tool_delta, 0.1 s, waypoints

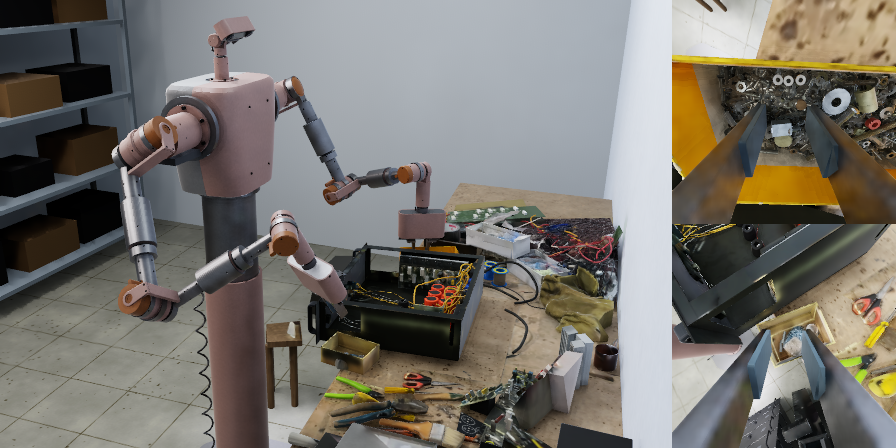R 4 740 1438, 40 87 30, 60 0 -80, 26. L 268 847 2001, 0 100 0, 100 0 6, 33. Camera 879, 0 34 94, 100 0 0

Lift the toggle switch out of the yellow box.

R497499503500500500501 L501500486500501545499
